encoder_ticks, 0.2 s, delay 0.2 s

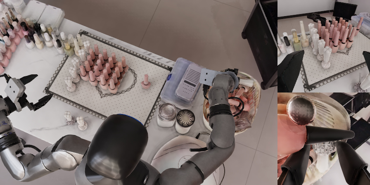R joints -85 -43 72 40 -16 21 54, 447 -202 87, 52 -15 -84, 85 16 50, 36. L joints 21 41 66 1 -36 21 -82, 166 343 160, 86 -46 -23, -47 -88 4, 82. Camera -163 -116 1320, 34 14 -93, 38 -93 0
1084,1553,2869,2501,1866,2285,2668,36,2291,2511,2795,2054,1641,2284,1113,82

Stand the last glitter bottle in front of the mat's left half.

1086,1548,2869,2492,1867,2291,2666,0,2291,2511,2795,2054,1641,2284,1113,82
